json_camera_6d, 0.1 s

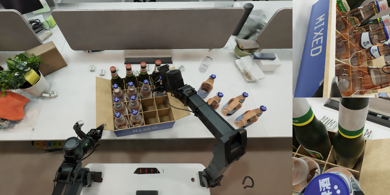R 81 -84 838, -33 -28 90, 90 -38 21, 41. L -222 147 767, 40 -56 73, 56 -48 -67, 4. Camera 896, 0 -48 -87
{"right": {"position": [0.081, -0.084, 0.838], "rotation": [-0.283, -0.880, -0.381, 0.901, -0.380, 0.211], "gripper": 0.041}, "left": {"position": [-0.222, 0.147, 0.767], "rotation": [-0.724, -0.679, -0.119, 0.561, -0.480, -0.674], "gripper": 0.004}}

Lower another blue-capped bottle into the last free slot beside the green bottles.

{"right": {"position": [0.081, -0.080, 0.848], "rotation": [-0.284, -0.880, -0.380, 0.901, -0.381, 0.207], "gripper": 0.000}, "left": {"position": [-0.222, 0.148, 0.767], "rotation": [-0.724, -0.680, -0.118, 0.561, -0.481, -0.674], "gripper": 0.000}}
